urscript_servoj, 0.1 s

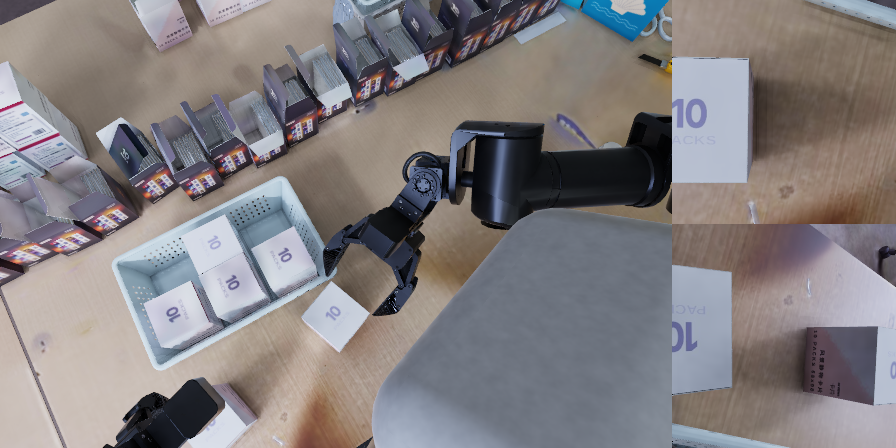R joints -27 -50 55 -130 -9 35 59, 245 -3 134, -22 66 -72, 95 31 0, 92. L joints -84 102 -107 -160 28 65 -36, 196 293 151, 5 -17 -99, -97 -23 -1, 92. Camera 164 72 882, 25 -16 -95, -53 -85 0
servoj([-0.4723, -0.8785, 0.9539, -2.2643, -0.1579, 0.6054, 1.0296]) # right
rq_move(1) # right
servoj([-1.4732, 1.7759, -1.8757, -2.7944, 0.4882, 1.1366, -0.6224]) # left
rq_move(1) # left

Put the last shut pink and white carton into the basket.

servoj([-0.4936, -0.8060, 1.0271, -2.2498, -0.0857, 0.6721, 1.0192]) # right
rq_move(0) # right
servoj([-1.4490, 1.7002, -1.9563, -2.7271, 0.5251, 1.1075, -0.4957]) # left
rq_move(0) # left
